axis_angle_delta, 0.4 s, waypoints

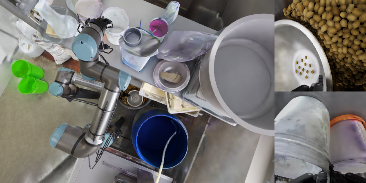R 591 153 641, 57 57 -59, -70 71 0, 7. L 398 -114 -534, 36 -46 -81, -11 84 -53, 15. Camera 413 -270 1187, 6 6 -100, 70 -72 0

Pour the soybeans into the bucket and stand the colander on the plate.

right position: 0.0 0.0 0.0; gripper: 0.0
left position: 0.0 0.1 0.0; rotation: -0.38 0.85 0.36 0.1; gripper: 0.0
